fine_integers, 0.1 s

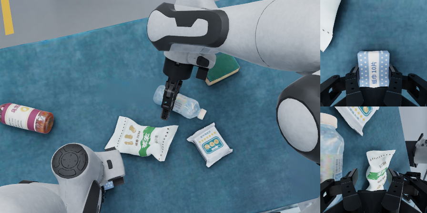R 419 -105 99, -57 40 -72, -58 43 70, 55. L 304 135 20, 0 0 -100, -100 3 0, 48. Camera 140 8 1010, 31 -10 -95, -31 -95 0
41943,-10534,9880,11866,-23387,-9395,5546,30373,13544,2038,-21918,22485,29,4799

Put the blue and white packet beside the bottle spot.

41535,-10385,10257,12020,-23386,-9553,5554,31047,13609,1968,-21983,22431,38,793
